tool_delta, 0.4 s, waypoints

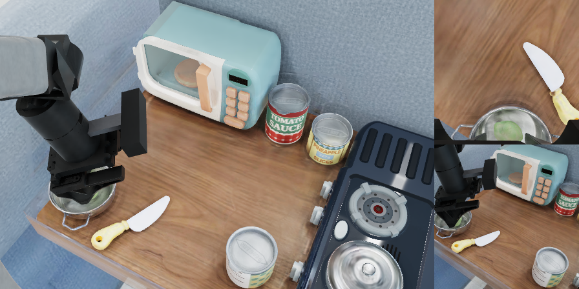R -204 599 365, 25 97 3, 11 0 -99, 52. Camera 623, 0 81 59, 100 0 0

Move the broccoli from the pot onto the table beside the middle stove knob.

R504504506498500499501
